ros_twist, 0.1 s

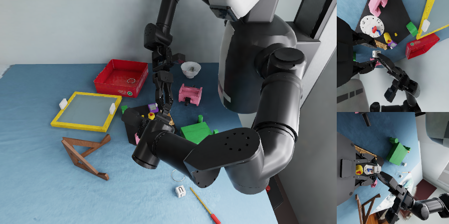R 322 16 104, -7 80 -60, 72 46 53, 28. L 324 42 108, -12 -92 -38, -45 -29 85, 44. Camera 315 703 724, -1 -73 -68, -100 1 0

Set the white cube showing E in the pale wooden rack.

right_twist: {linear: {x: 0.000, y: 0.000, z: 0.000}, angular: {x: 0.00, y: 0.00, z: 0.00}}
right_gripper: {position: 0.000}
left_twist: {linear: {x: 0.000, y: -0.010, z: -0.004}, angular: {x: 0.00, y: 0.00, z: 0.00}}
left_gripper: {position: 0.044}
